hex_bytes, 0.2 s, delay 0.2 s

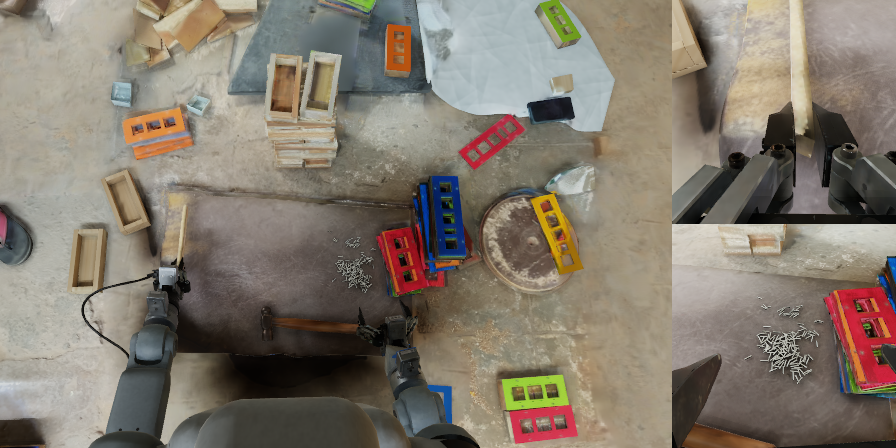R 208 1189 179, -14 57 81, 98 -1 18, 101. L -319 1335 316, -1 57 82, 100 2 0, 11. Camera 1387, 8 95 31, 100 -8 0

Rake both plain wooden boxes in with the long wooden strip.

8008008008008008000007A681183C800800800FFF
